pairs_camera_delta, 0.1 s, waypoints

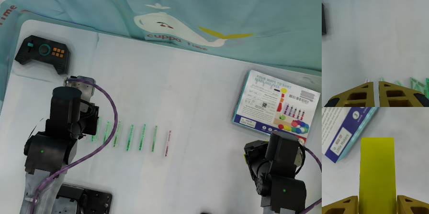R 249 125 955, 3 -18 98, 32 94 16, 29. L -190 -5 918, 8 -38 92, 98 19 -1, 0. Camera 1087, 1 -9 -100

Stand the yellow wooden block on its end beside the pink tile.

R: position x=-57 y=+0 z=-10 rotation rx=-3.3 ry=-12.4 rz=+5.4 grip=-11 | L: position x=+0 y=-1 z=+1 rotation rx=-0.2 ry=+0.0 rz=-0.2
